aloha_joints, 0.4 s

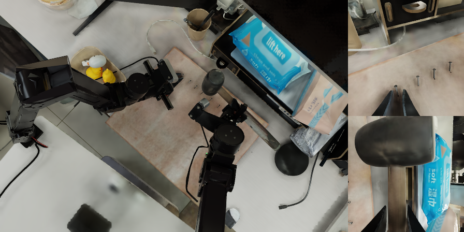R joints 24 89 53 7 4 -75, 430 -125 145, 80 29 -52, 56 -5 83, 20. L joints -33 119 44 53 -10 -3, 425 58 25, 84 -36 -40, -39 -92 0, 12. Camera 180 -122 1022, 14 11 -98, 64 -77 0
[-0.571, 2.077, 0.770, 0.928, -0.171, -0.054, 0.14, 0.420, 1.557, 0.919, 0.131, 0.075, -1.306, 0.23]

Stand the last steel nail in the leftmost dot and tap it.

[-0.594, 1.928, 0.624, 0.920, -0.192, -0.062, 0.15, 0.444, 1.588, 0.938, 0.143, 0.084, -1.301, 0.00]
